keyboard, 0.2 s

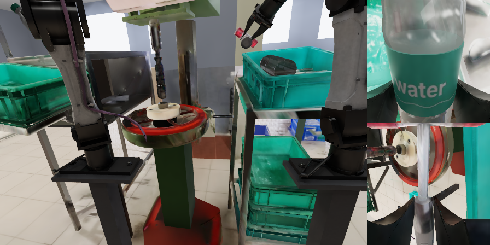R 241 -50 748, -43 68 59, 77 62 -15, 25. L -476 -94 719, -79 35 50, 38 -36 85, 60. Camera 277, -3 34 94, 100 7 0

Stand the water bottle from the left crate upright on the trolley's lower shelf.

R> a23 w6 i1 j4 x21 L> d23 f7 w6 i1 e3 j3 x16
